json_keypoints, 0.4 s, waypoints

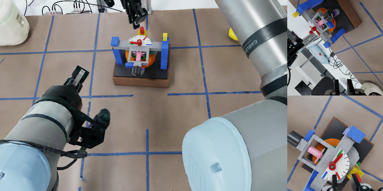R 679 25 286, 0 1 -100, 85 52 0, 25. L 433 150 364, 80 4 -60, -49 62 -61, 16. Camera 177 -28 802, 42 4 -91, -1 -100 -5
{"right": {"points": [679.7, 23.3, 406.0, 660.2, 12.9, 286.0, 698.5, 36.5, 286.1]}, "left": {"points": [336.8, 145.3, 436.4, 424.1, 160.9, 353.5, 441.5, 138.9, 375.4]}}

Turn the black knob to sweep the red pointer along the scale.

{"right": {"points": [679.6, 23.2, 405.9, 659.9, 12.8, 285.8, 698.8, 36.7, 286.1]}, "left": {"points": [414.5, 75.9, 359.4, 522.4, 81.2, 304.3, 531.8, 61.4, 332.2]}}
